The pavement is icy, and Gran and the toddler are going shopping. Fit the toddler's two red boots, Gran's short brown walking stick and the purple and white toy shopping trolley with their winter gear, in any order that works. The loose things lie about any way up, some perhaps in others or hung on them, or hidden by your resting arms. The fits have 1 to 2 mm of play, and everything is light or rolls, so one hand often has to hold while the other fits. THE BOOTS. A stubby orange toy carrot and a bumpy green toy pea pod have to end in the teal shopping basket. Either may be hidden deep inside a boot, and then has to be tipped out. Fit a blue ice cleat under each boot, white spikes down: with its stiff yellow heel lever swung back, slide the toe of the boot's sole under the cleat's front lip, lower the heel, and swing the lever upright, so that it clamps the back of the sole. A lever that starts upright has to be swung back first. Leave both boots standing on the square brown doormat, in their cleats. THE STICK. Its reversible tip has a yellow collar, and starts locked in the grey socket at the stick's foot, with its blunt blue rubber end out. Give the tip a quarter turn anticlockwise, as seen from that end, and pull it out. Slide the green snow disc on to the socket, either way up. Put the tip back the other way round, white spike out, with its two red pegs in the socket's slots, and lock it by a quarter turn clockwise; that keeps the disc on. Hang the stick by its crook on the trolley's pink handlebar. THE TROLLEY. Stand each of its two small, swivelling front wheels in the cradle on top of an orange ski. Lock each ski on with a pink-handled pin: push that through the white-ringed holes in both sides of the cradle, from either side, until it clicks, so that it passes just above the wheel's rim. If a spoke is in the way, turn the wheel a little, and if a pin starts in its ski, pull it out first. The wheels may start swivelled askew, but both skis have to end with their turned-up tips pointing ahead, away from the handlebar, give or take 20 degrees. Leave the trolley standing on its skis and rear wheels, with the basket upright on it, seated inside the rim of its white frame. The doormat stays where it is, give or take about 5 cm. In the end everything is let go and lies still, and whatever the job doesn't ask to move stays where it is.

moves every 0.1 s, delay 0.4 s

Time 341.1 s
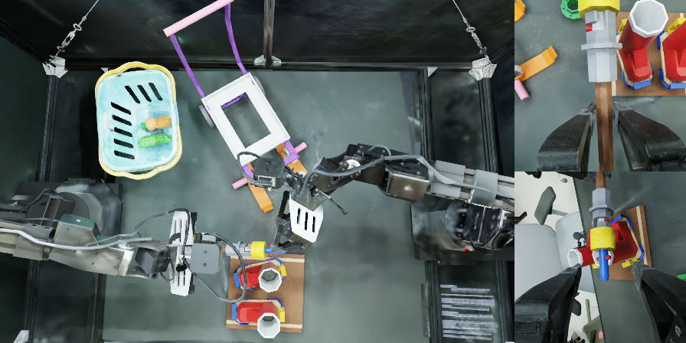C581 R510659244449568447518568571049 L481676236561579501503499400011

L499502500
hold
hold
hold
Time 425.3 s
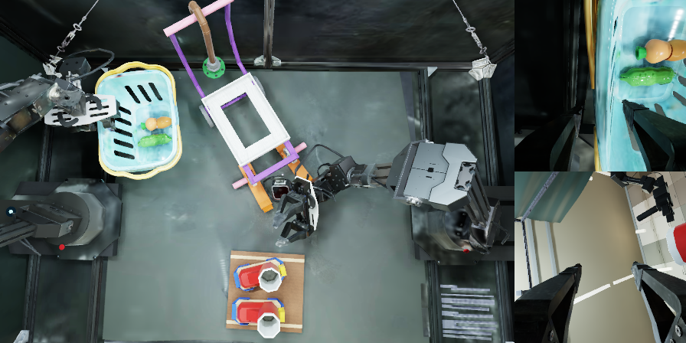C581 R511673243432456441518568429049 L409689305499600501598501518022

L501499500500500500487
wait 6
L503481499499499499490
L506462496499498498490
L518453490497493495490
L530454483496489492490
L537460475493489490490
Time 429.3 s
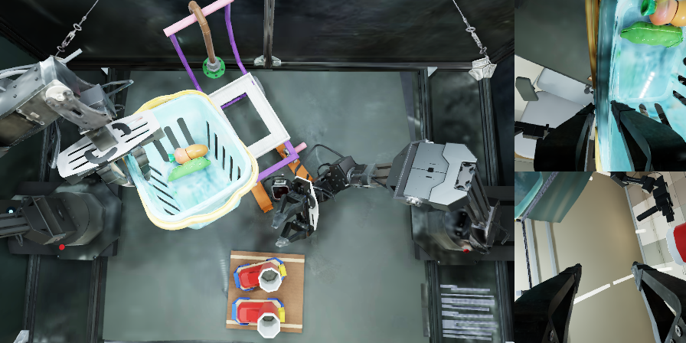C581 R511673242432456441518568429049 L455638268508593464582514555014

L525514526511501499490
L524513525511501499490
L524513525511502499490
L526514526512503499490
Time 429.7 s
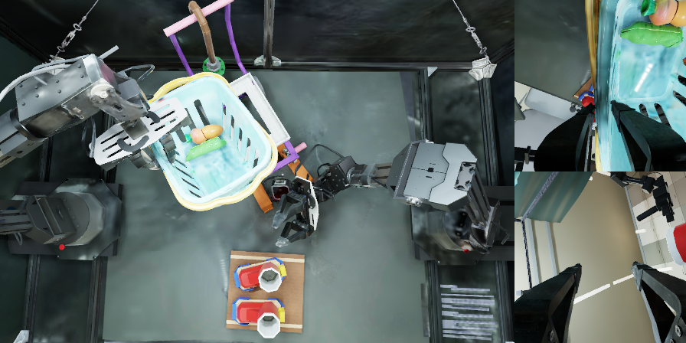C581 R511673242432456441518568429049 L463644277505597475582510557014

L524512523511503499490
L521512521510503499490
L517510520509503498490
L515509518508503498490
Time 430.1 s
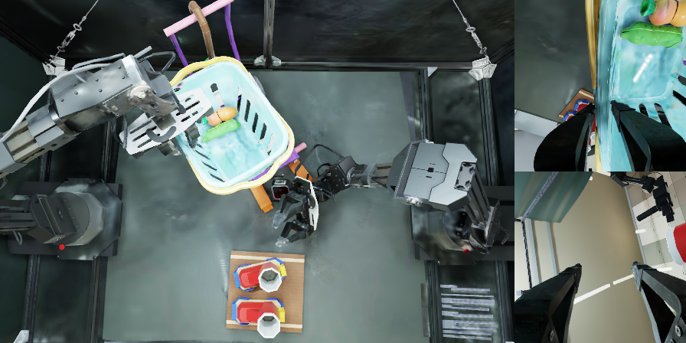C581 R511673242432456441518568429049 L471652286503599487582505557014

L512505515507502498490
L507504511505502498490
L503502509503501497490
L501502508502501498490
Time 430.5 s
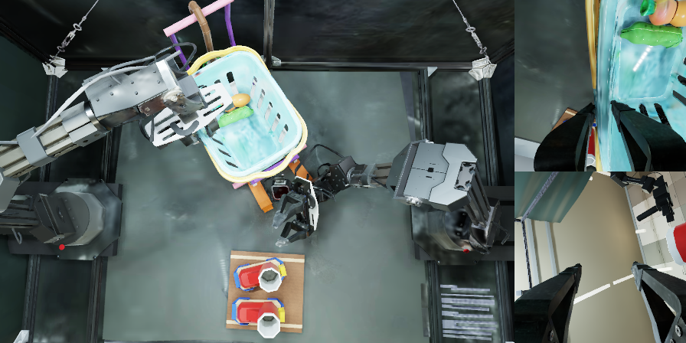C581 R511673242432456441518568429049 L477658292502600496584501555014

L499503507
L497504507
L496504508
L496504508
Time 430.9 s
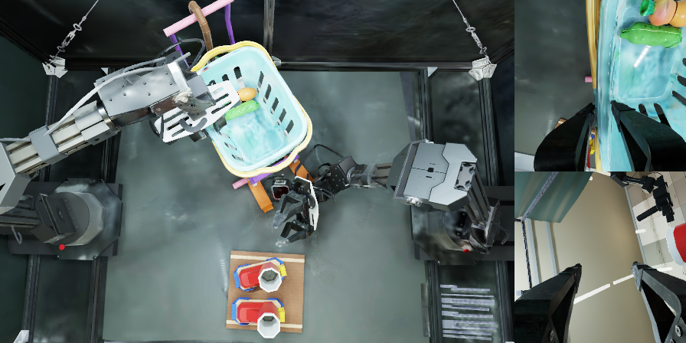C581 R511673242432456441518568429049 L479661295503600499584498554014

L497502507502500499490
L497500505
L498498503
L499497503
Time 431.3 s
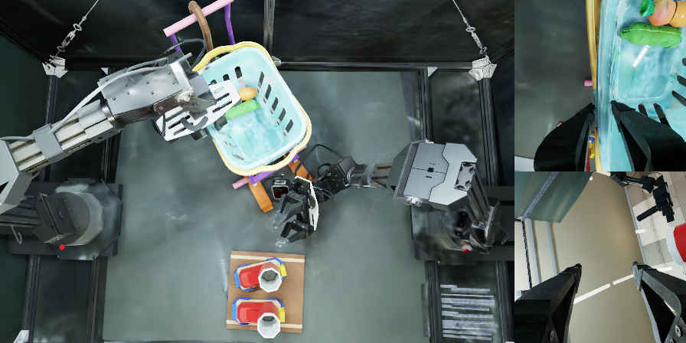C581 R511673242432456441518568429049 L479663297503600499585498553014

L499496503
L499496503
L499496502
L499496501
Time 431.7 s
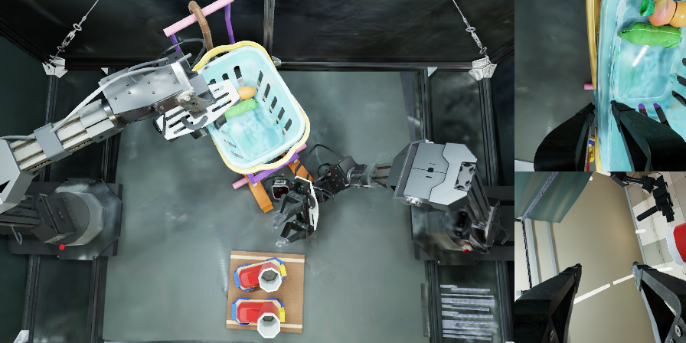C581 R511673242432456441518568429049 L479664297502600500584498554014

L499496500
L499496500
L499497500
hold
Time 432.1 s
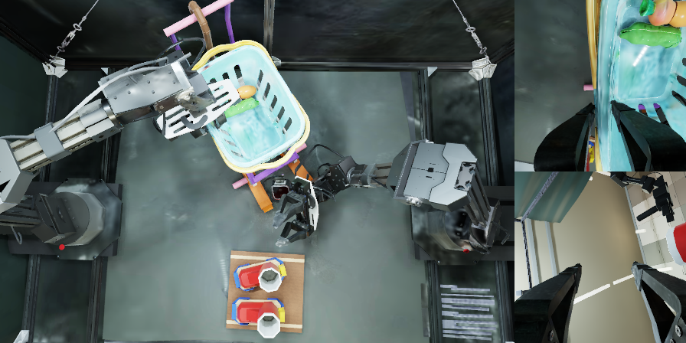C581 R511673242432456441518568429049 L478664298502600500585498553014

hold
hold
hold
hold
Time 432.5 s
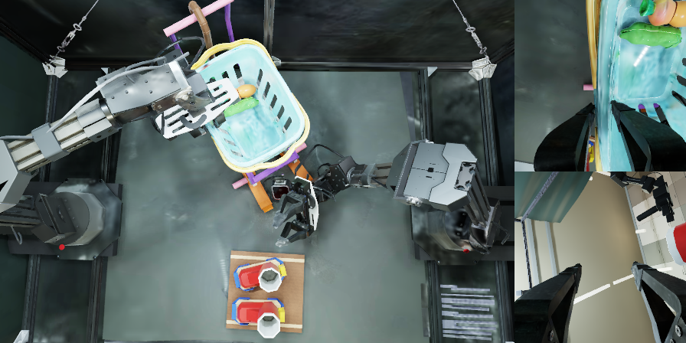C581 R511673242432456441518568429049 L478664298503600501585497553014

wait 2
L498503504501500500490
L497505508502499501490
L497507508502498502490
L497509507502498502490
L499508504
L500510502
L501511501
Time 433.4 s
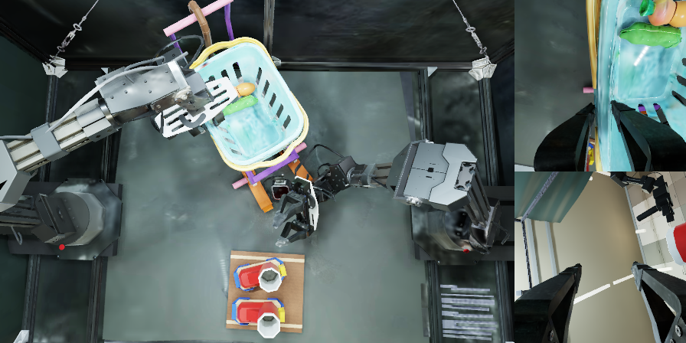C581 R511673242432456441518568429049 L477664299503600503584496554014

L500511501
L500512501
L501512501
L501512501
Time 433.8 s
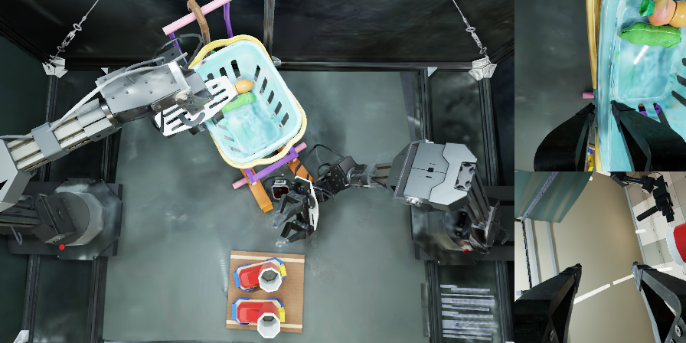C581 R511673242432456441518568429049 L477666300502600504584496554014

L501510501
L500508500
L500507500
L501507500
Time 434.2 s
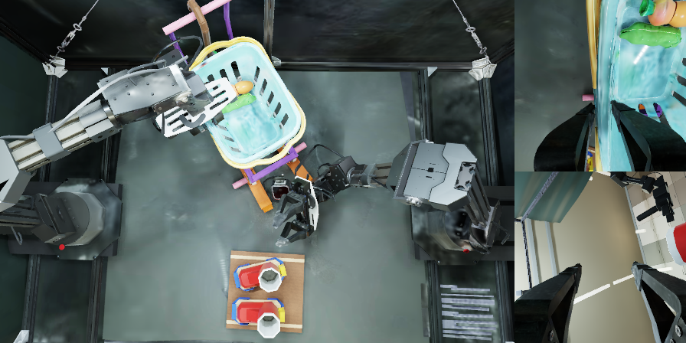C581 R511673242432456441518568429049 L477668300503600504584495554014

L501507500
L501505500
L501505500
L500503500
L500503500
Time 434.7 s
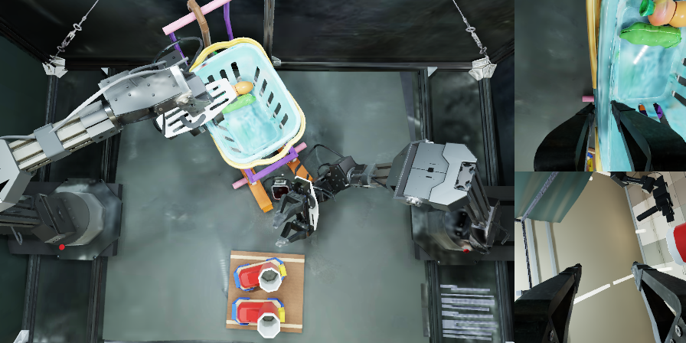C581 R511673242432456441518568429049 L477669301502600504584496554014

L500503500
L501503499
hold
hold
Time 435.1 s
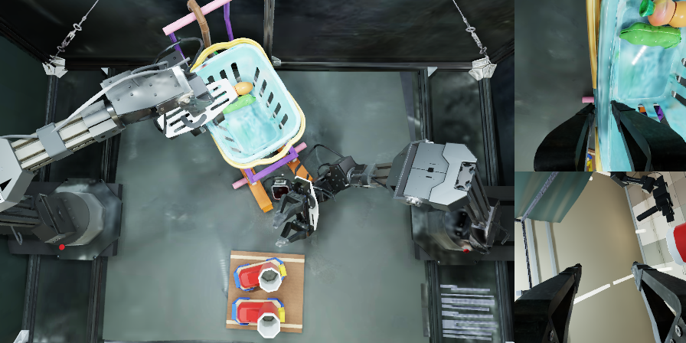C581 R511673242432456441518568429049 L477669301502600504584496555014

hold
hold
L500502499500501500523
L501500500500501500523
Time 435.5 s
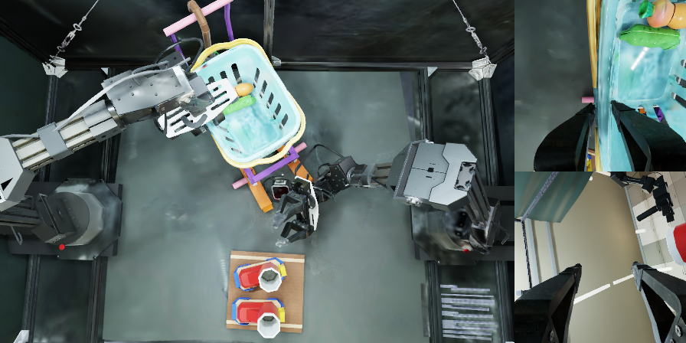C581 R511673242432456441518568429049 L477670301502600504583496555014

L500488499500500500517
L499474499
L501463499501500499512
L501458500501501498512
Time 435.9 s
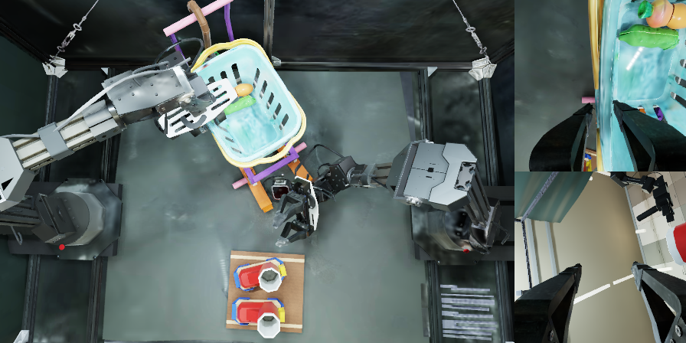C581 R511673242432456441518568429049 L477670301502600504583497555033

L501468499501501498519
L501479499502500498513
L501487499502501498507
L501489500
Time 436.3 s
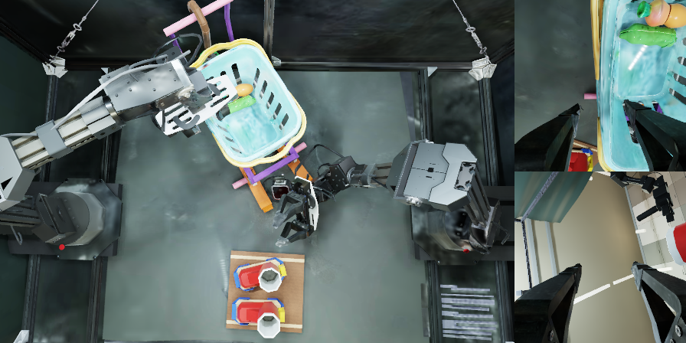C581 R511673242432456441518568429049 L477663301500600503583499555046

L501489500501501497500
L501490500501500497500
L501493499
L501495499
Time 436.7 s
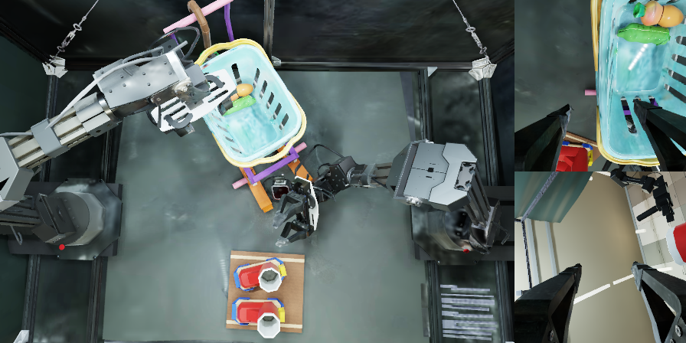C581 R511673242432456441518568429049 L476660301499600503583499555058

L501497500
hold
hold
hold
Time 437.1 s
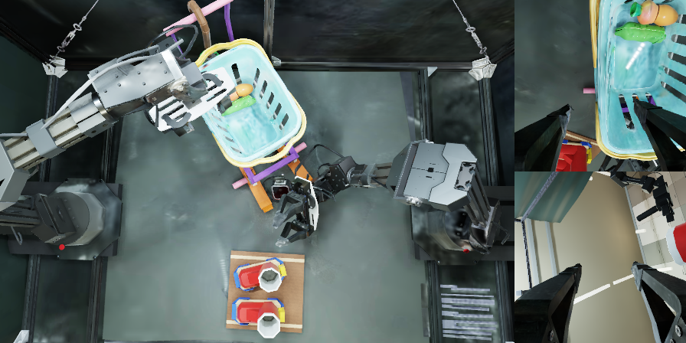C581 R511673242432456441518568429049 L477658301501600504583497555058

R503488494
R507477489
R509466483
R511461479
R511462478
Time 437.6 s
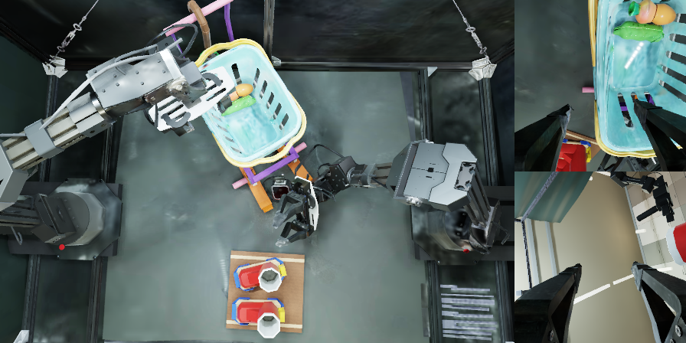C581 R511673243432456441518568429049 L477658301502600504583496555058

R511462480
R507476487
R504487492
R502496496
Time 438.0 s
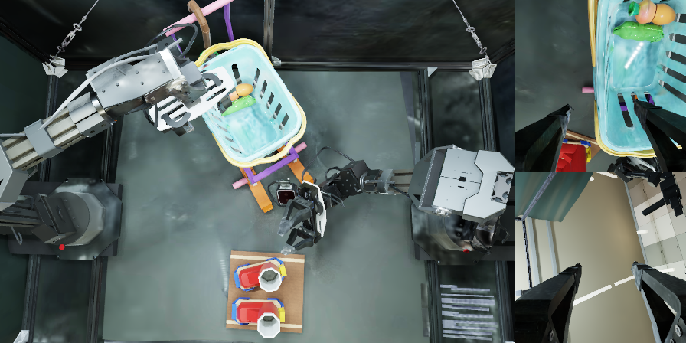C581 R515662238432456441518568429049 L477658301502600504583496555058

R501496496
R501496496
R501496496
R501497497
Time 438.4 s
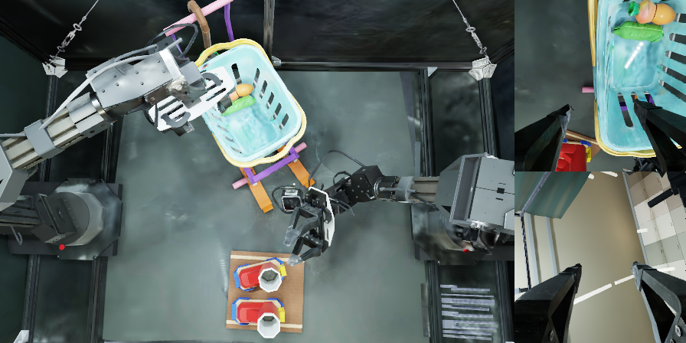C581 R516657235432456441518568429049 L477658301502600504583496555058

R501498498
hold
hold
hold
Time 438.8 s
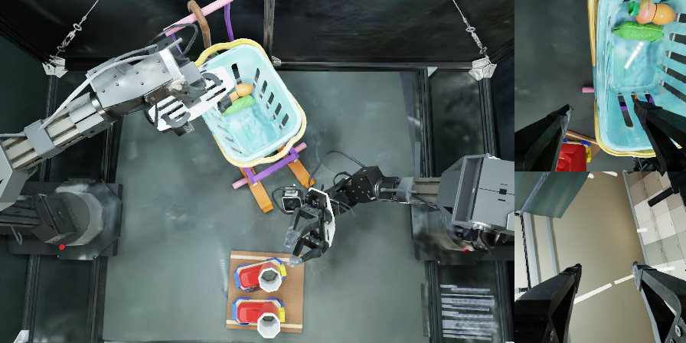C581 R516656234432456441518568429049 L477658301502600504583496555058

hold
R500500500500500500510
R500500500500500500510
R500500500500500500506
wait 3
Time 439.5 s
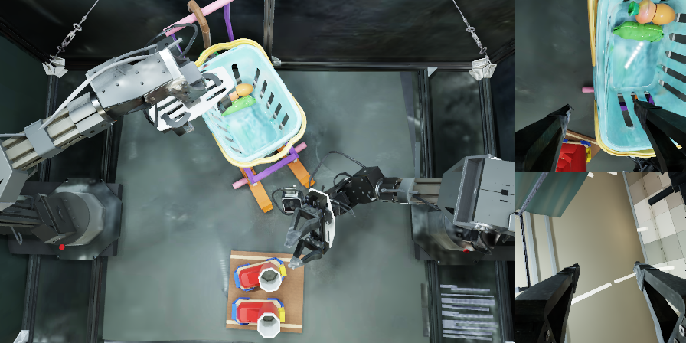C581 R516656234432456441518568429058 L477658301502600504583496555058

hold
hold
hold
hold
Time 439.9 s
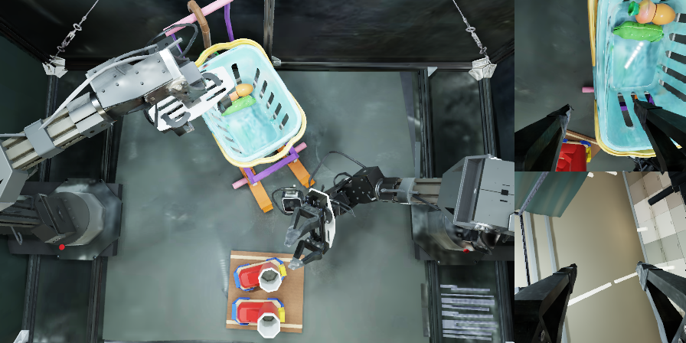C581 R516656234432456441518568429059 L477658301502600504583496555058

hold
hold
hold
hold
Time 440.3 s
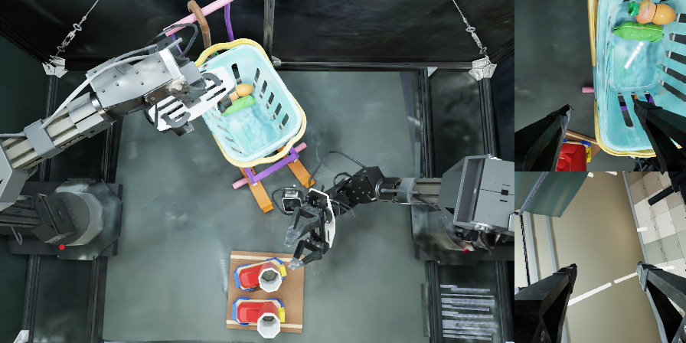C581 R516656234432456441518568429059 L477658301502600504583496555058

hold
hold
hold
hold
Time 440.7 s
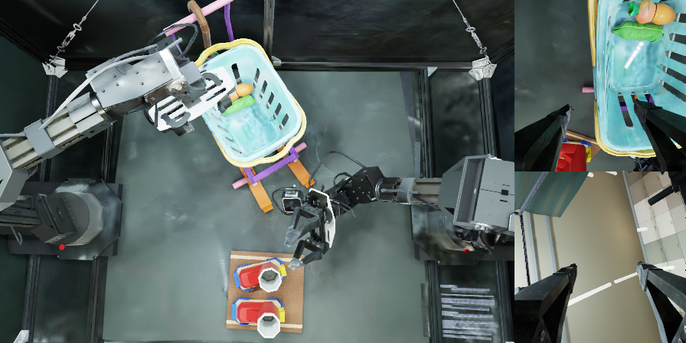C581 R516656234432456441518568429059 L477658301502600504583496555058

done
